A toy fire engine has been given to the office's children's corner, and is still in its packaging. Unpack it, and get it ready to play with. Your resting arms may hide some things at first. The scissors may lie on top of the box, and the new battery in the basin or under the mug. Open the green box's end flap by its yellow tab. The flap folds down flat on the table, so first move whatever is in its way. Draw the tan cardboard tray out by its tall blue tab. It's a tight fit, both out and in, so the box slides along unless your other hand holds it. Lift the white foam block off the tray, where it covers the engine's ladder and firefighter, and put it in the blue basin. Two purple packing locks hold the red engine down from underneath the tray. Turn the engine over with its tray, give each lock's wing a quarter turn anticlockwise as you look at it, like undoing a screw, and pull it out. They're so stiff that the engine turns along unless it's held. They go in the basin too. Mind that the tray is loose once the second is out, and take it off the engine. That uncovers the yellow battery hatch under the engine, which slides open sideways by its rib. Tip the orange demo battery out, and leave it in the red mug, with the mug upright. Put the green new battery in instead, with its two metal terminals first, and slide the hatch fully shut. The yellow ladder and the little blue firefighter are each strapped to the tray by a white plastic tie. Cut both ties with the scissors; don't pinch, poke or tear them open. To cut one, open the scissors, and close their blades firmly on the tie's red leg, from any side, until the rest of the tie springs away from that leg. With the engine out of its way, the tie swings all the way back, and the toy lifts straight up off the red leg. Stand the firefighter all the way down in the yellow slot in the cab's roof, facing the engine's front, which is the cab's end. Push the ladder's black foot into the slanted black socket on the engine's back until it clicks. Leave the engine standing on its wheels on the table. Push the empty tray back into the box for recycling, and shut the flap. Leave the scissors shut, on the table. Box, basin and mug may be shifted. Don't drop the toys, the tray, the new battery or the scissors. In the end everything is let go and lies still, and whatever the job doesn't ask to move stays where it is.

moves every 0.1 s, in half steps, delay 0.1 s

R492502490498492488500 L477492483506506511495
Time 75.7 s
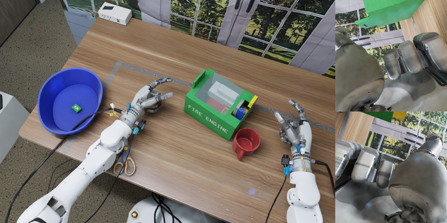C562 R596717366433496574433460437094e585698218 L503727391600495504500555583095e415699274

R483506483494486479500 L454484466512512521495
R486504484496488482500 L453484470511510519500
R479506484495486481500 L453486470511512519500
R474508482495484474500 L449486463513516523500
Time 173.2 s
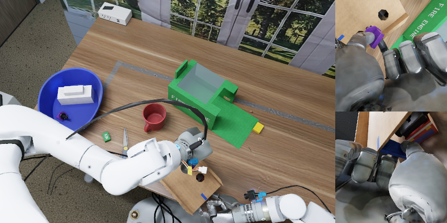C562 R528747301432512572572497569006e610658241 L513705319472596504555512582005e410646315

R497500497 L472474542498494501498
R499500496 L458482543493494505498
R499502496 L448478561495488504498
R499502496 L468482546498492501498
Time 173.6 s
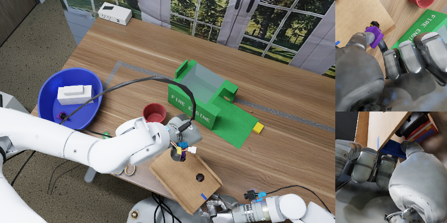C562 R528747301432512572572497569006e610658241 L506701326470595499551517584005e401640311

R499500496 L464490543497492503498
R499500496 L452496545494490508498
R499500496 L443496559496486508498
R499500496 L464496541498492505498
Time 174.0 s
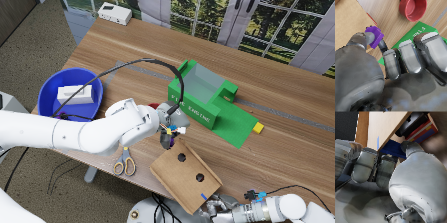C562 R528747301432512572572497569006e610658241 L498700334466594494545522586005e396637307

R497500497 L463500539498490505498
L452504543496488508498
L438506552495486510498
L462504535496490508498
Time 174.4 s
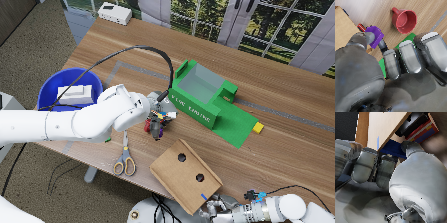C562 R527747301432512572572497569006e610658241 L489701342462592489538527588005e393635305

R499474496499500503496 L461506533498490507498
R501446496496504506496 L450510539496488508498
R499428504497506510496 L440512545497486510498
R497424514495512515496 L439514543498484511498
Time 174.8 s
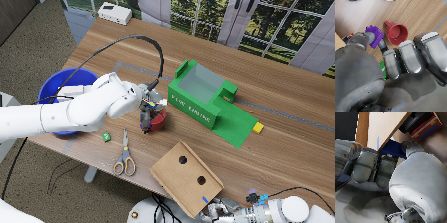C562 R528742298433514572573501568006e612655238 L480703349458589484530530591005e391634303

R497434510490516520496 L438516541496484512498
R498448505492516518496 L444516535497486510498
R498446507492518518496 L443516535499486509498
R500438513489520523496e510480480 L438518535498486511498
